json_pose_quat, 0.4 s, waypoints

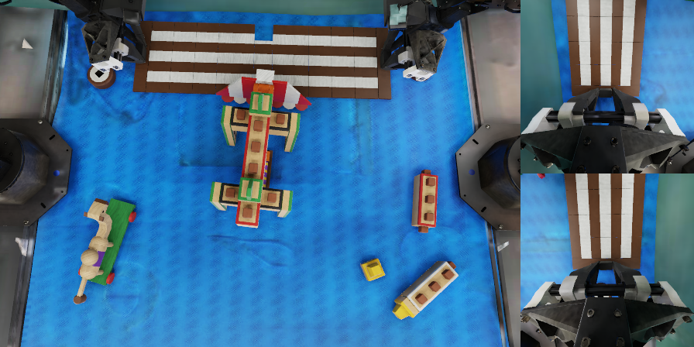R 239 -246 21, 1 37 -93, 100 -3 0, 25. L 249 254 21, -1 -37 -93, -100 2 1, 25. Camera -138 9 678, 20 0 -98, 1 -100 0
{"right": {"position": [0.239, -0.246, 0.021], "rotation": [0.133, -0.704, -0.685, -0.136], "gripper": 0.025}, "left": {"position": [0.249, 0.254, 0.021], "rotation": [0.138, 0.687, -0.701, 0.132], "gripper": 0.025}}

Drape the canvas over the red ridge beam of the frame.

{"right": {"position": [0.249, -0.238, 0.052], "rotation": [0.127, -0.701, -0.686, -0.148], "gripper": 0.000}, "left": {"position": [0.259, 0.246, 0.053], "rotation": [0.132, 0.684, -0.703, 0.145], "gripper": 0.000}}
